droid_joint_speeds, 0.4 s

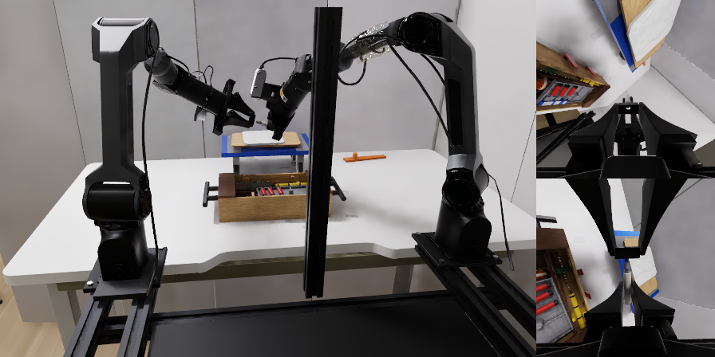R joints 47 106 -75 -44 28 -2, 387 4 185, 66 26 -71, 75 -24 61, 10. L joints -9 110 -76 -70 59 -24, 394 65 201, 15 -84 -52, 75 -25 62, 31. Camera -617 126 475, 91 -10 -40, -11 -99 0

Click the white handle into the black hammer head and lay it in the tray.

[0.00, 0.00, 0.00, 0.00, 0.00, 0.00, 1.00, -0.02, -0.02, 0.04, -0.02, -0.02, 0.01, 1.00]
